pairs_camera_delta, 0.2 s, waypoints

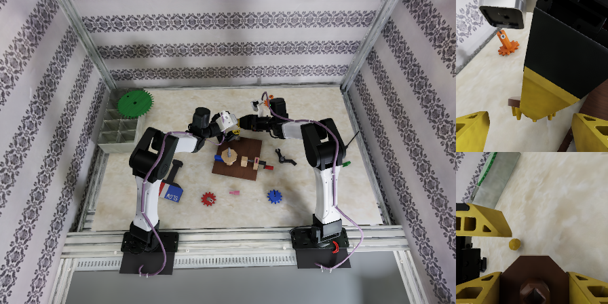R 54 -123 1087, -90 -6 44, 44 -4 90, 44. L 25 -117 1068, 79 -26 55, 42 89 -19, 61. Camera 957, -1 -50 -87

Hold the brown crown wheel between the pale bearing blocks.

R: position x=+2 y=+1 z=+5 rotation rx=-0.3 ry=+1.0 rz=+0.3 grip=-11 | L: rotation rx=+0.0 ry=+0.0 rz=+0.2 grip=+1
